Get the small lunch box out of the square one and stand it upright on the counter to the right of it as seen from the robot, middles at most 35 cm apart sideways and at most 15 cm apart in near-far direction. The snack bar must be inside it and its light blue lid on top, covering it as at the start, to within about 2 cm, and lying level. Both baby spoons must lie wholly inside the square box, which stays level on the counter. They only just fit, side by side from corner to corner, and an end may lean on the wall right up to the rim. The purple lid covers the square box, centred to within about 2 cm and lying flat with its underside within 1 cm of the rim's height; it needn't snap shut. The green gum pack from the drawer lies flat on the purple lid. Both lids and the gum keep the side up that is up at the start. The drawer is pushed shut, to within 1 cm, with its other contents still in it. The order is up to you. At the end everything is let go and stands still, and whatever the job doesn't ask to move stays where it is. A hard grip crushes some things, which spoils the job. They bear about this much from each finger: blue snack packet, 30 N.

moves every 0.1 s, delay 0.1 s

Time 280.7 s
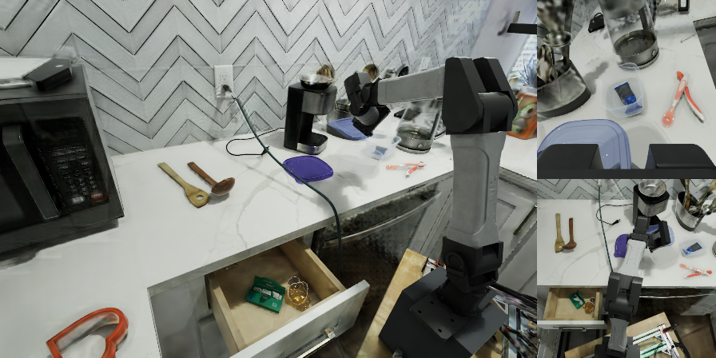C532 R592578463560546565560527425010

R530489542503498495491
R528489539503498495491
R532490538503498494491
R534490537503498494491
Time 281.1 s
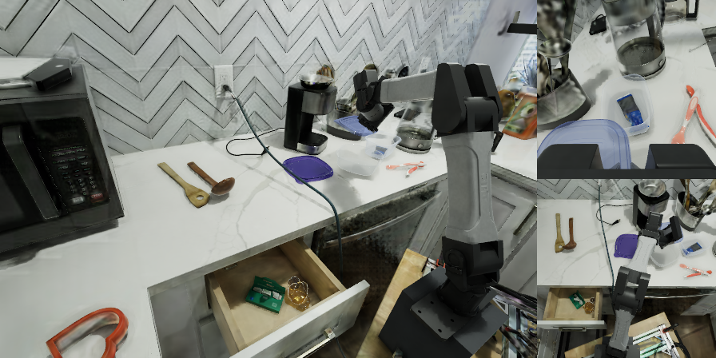C532 R601579474561546565563523425010

R533489536504498494491
R537492535503498494491
R540495533503498493491
R538496531503498493491
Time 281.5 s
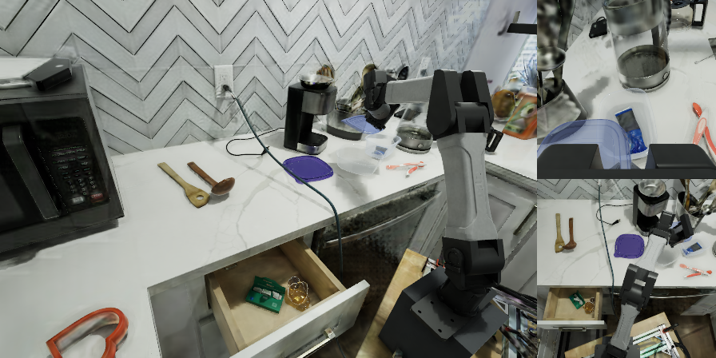C532 R611580483561545565565519426010

R541499529502499492491
R543499528502499492491
R542498527502498492491
R544497526502498491491
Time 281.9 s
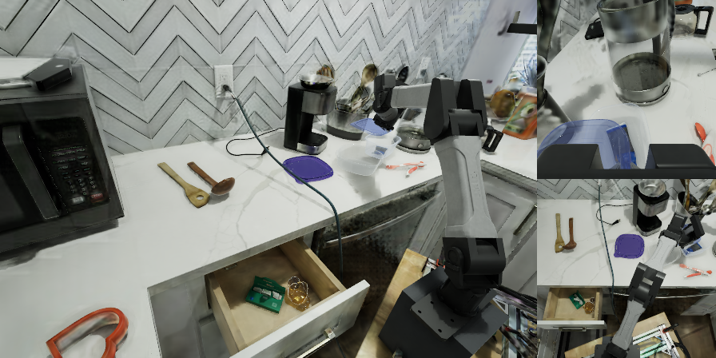C532 R622584489562545565567514427010

R545496525503499491491
R537494522503499492491
R527501517502499494491
R518506514501499495491
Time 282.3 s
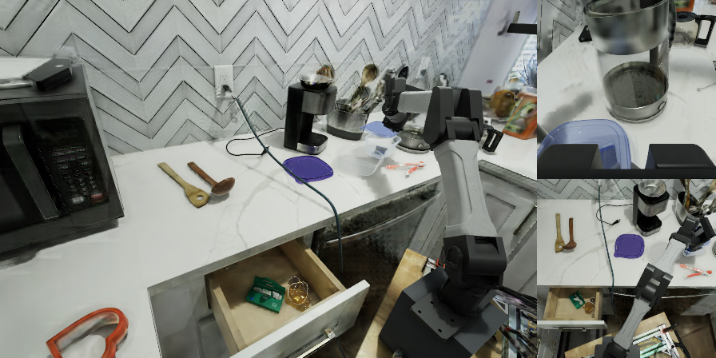C532 R632587493563544564568509427010

R512509512501499495491
R511506511502500496491
R511504509503501496491
R511500509504501496491
